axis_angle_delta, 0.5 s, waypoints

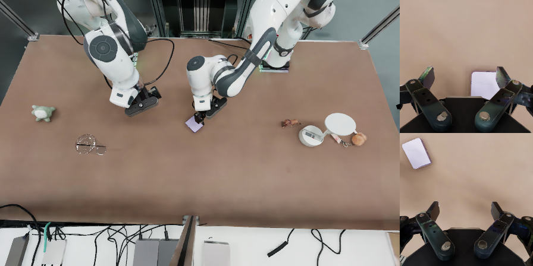R 488 -214 252, -5 2 -100, 45 -89 -4, 85. L 481 70 109, 21 19 -96, 71 -71 1, 85. Camera 838 24 933, -32 0 -95, -2 100 1

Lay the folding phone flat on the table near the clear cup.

right position: -2.4 14.3 -10.8; rotation: -0.05 -0.16 0.99 13.1
left position: -3.0 16.5 4.8; rotation: -0.39 0.86 -0.33 3.1
